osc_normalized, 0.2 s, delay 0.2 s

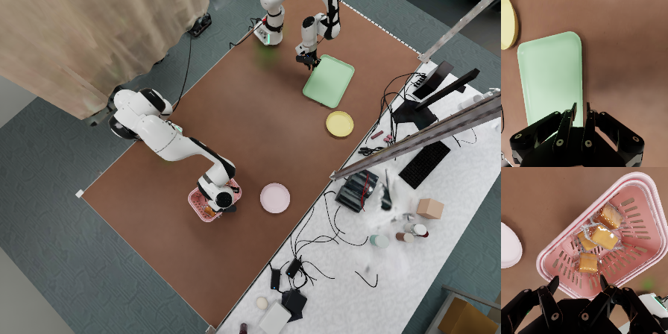R 521 -545 171, -23 10 -97, -74 -67 11, 89. L 387 486 62, 32 7 -95, -93 -19 -33, 26. Camera 724 -554 1405, -14 16 -98, 75 66 0

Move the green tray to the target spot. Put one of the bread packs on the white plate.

[-0.019, -0.028, -0.006, 0.012, 0.015, -0.039, -1.00, 0.002, -0.001, 0.002, 0.000, 0.000, 0.000, 0.43]
